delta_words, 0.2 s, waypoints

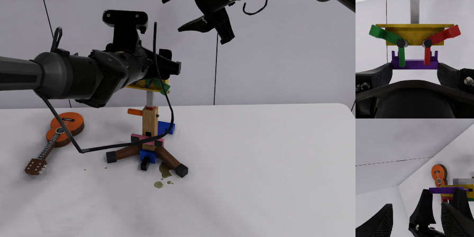R 0 267 638, -65 59 48, 50 81 -31, 49. L -59 361 647, 23 36 91, -97 0 25, 71. Camera 618, 0 62 78, 100 0 0

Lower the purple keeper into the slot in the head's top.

R open 1 L right 0 tipaway 0 close 41
